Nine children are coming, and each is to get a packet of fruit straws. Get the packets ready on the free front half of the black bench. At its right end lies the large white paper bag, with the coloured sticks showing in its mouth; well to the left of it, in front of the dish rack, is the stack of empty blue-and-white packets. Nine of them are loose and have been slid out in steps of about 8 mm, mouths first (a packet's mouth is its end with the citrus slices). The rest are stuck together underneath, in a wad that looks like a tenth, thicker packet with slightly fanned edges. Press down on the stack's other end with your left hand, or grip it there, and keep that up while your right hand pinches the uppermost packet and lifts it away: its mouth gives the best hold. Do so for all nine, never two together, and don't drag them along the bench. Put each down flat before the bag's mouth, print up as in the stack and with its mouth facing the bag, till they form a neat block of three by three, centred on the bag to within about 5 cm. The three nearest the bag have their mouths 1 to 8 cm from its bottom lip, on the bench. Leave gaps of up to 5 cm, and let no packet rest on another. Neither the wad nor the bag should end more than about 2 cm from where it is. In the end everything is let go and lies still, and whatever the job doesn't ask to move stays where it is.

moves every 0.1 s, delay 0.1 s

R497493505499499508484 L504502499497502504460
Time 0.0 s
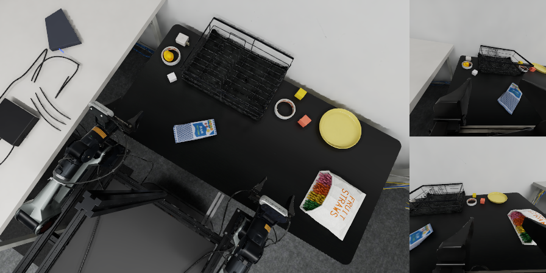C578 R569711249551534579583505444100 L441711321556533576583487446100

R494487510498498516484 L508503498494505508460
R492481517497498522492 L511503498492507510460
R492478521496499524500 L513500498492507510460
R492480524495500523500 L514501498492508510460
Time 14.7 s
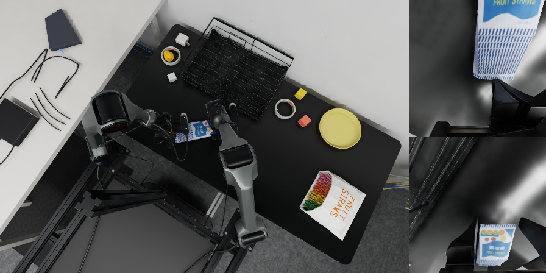C578 R519763314504600499516498401085 L471768305507600501516500401000

L502502501
L502502501
L502502501
R500500500500500500482 L502502501
R500500500500500500482 L502502500
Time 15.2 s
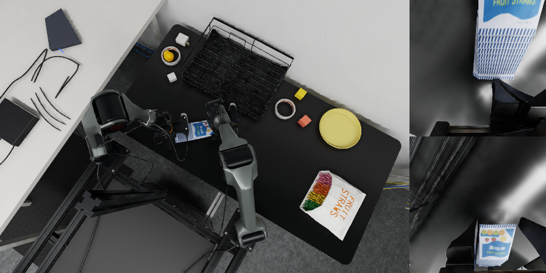C578 R519763314504600499516498401076 L471768305507600501516500401000

R500500500500500500491 L502502500
R500500500500500500495 L502502501
R500500500500500500495 L502502501
R500500500500500500495 L502502501
R501495499500500500505 L502502501
R501491499 L502502501
R503483498 L502502500
R505475498 L502502500
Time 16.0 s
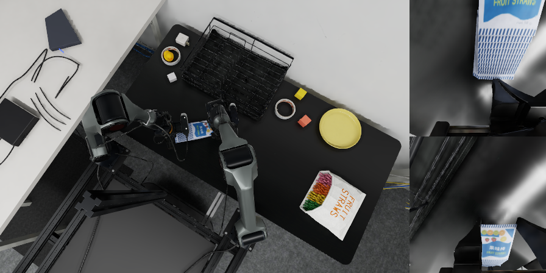C578 R519763314504600499516498401072 L471768305507600501516500401000

R504478498 L502502501
R503485498 L502502501
R502492498 L502502501
R502494498 L502502501
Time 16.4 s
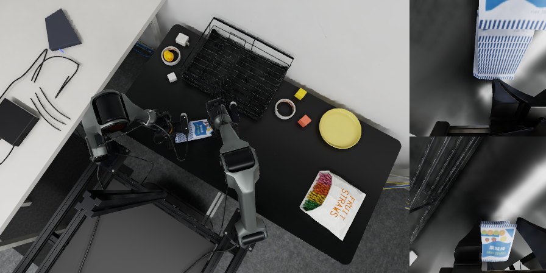C578 R519759314504600500516499401072 L471768305507600501516500401000

R502494499 L502502501
R502494499 L502502500
R502495499 L502502500
R502496500 L502502501
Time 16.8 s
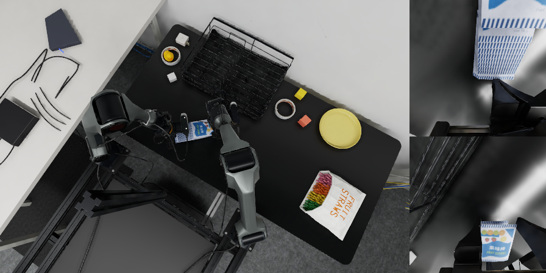C578 R520758313504600499516499401072 L471768305507600501516500401000

R501498500 L502502501
L502502501
L502502500
L502502500
R511501493500502500500 L502502501
R523501487500505501500 L502502501
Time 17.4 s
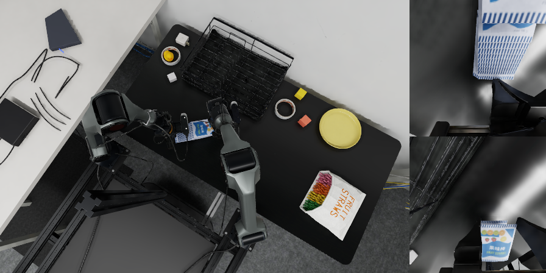C578 R521757312504600499516498401072 L471768305507600501516500401000

R532501484501507501500 L502502501
R535501485502508501500 L502502501
R534501485503508501500 L502502501
R534502485503507501500 L502502501
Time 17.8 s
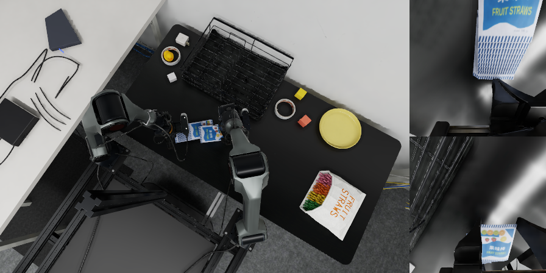C578 R533757305504600497508497400072 L471768305507600501516500401000

R534502485502507500500 L502502500
R535502484502507500500 L502502500
R535501485502507500500 L502502501
R536501485503507500500 L502502501
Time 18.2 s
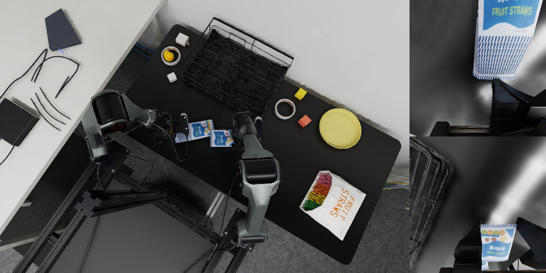C578 R544757298503600496498496400072 L471768305507600501516500401000

R537502486503507500500 L502502501
R537502486502507500500 L502502501
R538502488502507500500 L502502500
R539502488502506499500 L502502500
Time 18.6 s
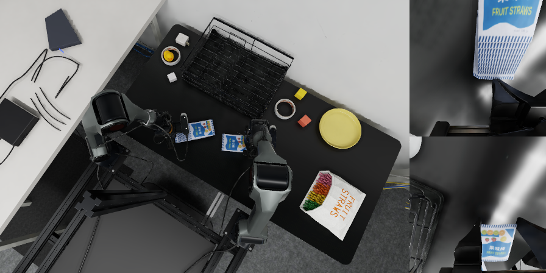C578 R555757293502600496490497401072 L471768305507600501516500401000

R539502488502506499500 L502502501
R539502489502506499500 L502502501
R540502489502506499500 L502502501
R540502489502506499500 L502502501
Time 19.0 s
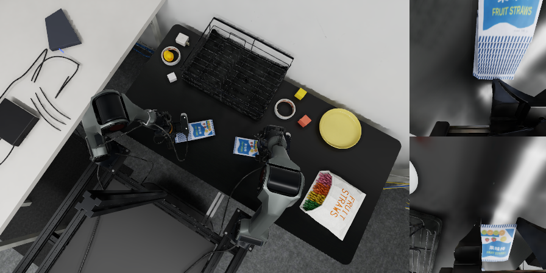C578 R569758287502600496480496402072 L471768305507600501516500401000

R540502489502507499500 L502502501
R540502489502507499500 L502502501
R541502488502506499500 L502502500
R541503489501506499500 L502502500
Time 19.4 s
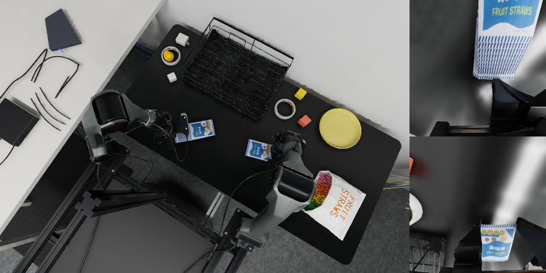C578 R582758281501600496471496404072 L471768305507600501516500401000

R542503490501506499500 L502502501
R542504491501507499500 L502502501
R542504490501507499500 L502502501
R541504489500507500500 L502502501
